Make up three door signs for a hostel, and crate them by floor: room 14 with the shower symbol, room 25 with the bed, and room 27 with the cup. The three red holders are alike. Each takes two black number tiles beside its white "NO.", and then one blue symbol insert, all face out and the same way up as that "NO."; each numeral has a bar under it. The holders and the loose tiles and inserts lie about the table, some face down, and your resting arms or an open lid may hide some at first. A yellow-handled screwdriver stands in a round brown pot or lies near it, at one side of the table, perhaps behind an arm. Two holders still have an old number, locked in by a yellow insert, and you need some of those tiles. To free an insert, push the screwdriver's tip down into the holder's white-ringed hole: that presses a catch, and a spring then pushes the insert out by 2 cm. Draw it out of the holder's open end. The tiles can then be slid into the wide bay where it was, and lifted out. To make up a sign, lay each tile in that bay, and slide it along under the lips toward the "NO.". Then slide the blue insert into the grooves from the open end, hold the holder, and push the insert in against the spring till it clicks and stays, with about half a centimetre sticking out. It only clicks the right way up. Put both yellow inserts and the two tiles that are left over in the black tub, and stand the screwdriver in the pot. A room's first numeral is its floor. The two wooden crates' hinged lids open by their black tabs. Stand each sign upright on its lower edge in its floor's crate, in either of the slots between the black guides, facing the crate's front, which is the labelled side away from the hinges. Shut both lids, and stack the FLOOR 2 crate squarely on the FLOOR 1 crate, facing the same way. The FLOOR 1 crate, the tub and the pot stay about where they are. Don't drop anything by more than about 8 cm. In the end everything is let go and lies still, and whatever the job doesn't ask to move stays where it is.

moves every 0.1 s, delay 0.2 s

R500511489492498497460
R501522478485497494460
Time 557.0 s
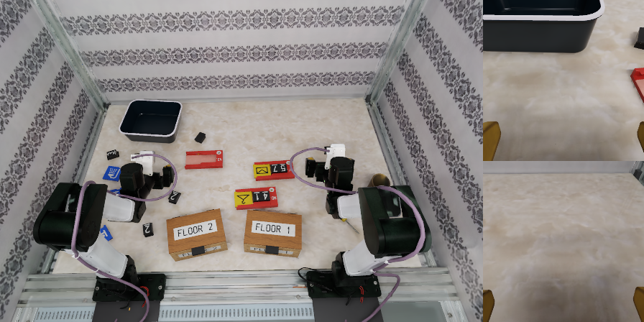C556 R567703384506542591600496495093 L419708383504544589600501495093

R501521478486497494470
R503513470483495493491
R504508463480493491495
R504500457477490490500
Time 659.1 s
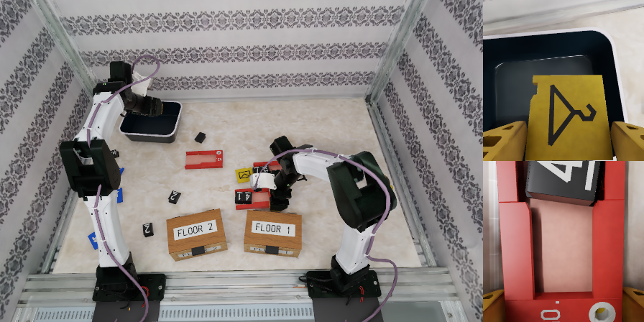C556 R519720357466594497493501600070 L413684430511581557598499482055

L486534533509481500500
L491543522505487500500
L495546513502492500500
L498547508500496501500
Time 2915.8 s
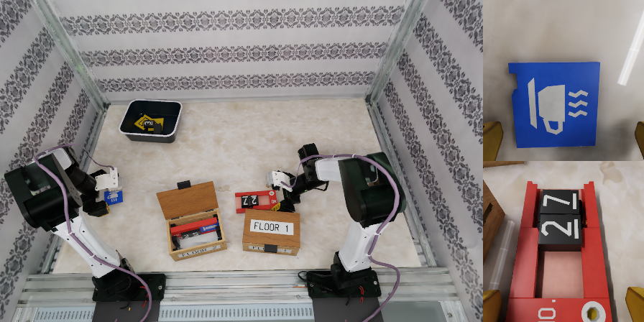C556 R517716354423564493491499600082 L381720356522597502526496404090

R502509496 L495501507503500503500
R502509496 L494501507503499503500
R502508497 L494501506503499503500
R501505499 L496501504
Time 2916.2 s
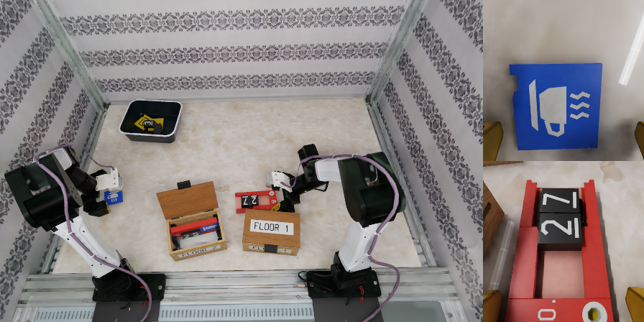C556 R518718353423564493491500600082 L380720357521598503526498404090

R501502500 L497500502
hold
hold
hold
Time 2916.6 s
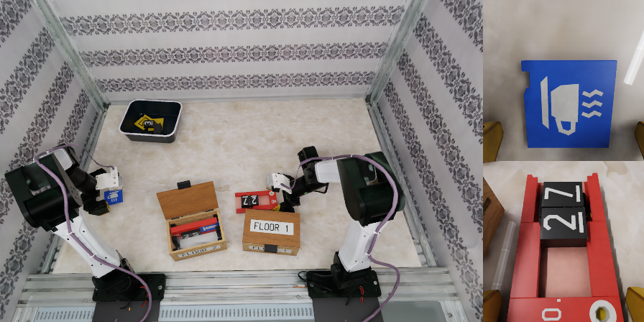C556 R518719353423564493492501600082 L379720358520598505527500404090

hold
R501501500500500499479 L499499499499500500460
R501501500500500499479 L499499499499500500460
R501500500500500499489 L499499499499500500478
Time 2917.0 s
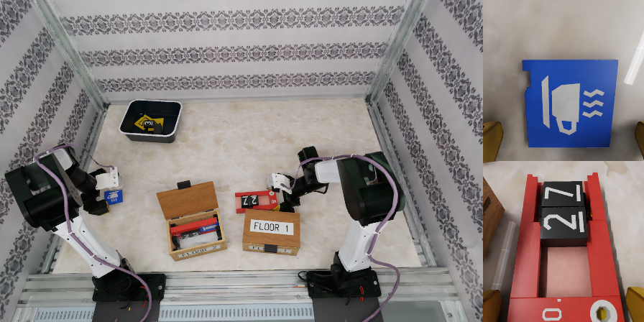C556 R518719353423564493492501600078 L379720358520598505527500404081

R501500500500500499492 L500499499499500500494
R501500501500500500492 L500499499499500500494
R501500501501500500492 L500499499499500500494
R500501501 L503488493497500498504
L507477486494500497500
L509463490495501497500
